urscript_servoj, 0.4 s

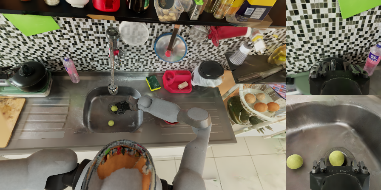R joints 12 80 -88 74 69 -10 -20, 463 195 12, 2 71 -70, 100 -1 1, 60. L joints 30 41 39 -93 -107 8 28, 395 707 367, 85 9 -53, 10 -99 0, 40. Camera -2 -3 1113, 50 2 -87, 23 -97 11
servoj([0.2068, 1.3920, -1.5373, 1.2829, 1.1988, -0.1810, -0.3551]) # right
rq_move(104) # right
servoj([0.5233, 0.7241, 0.6757, -1.6163, -1.8643, 0.1386, 0.4898]) # left
rq_move(155) # left

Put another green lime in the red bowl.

servoj([0.1899, 1.3921, -1.5184, 1.2761, 1.1896, -0.1892, -0.3573]) # right
rq_move(105) # right
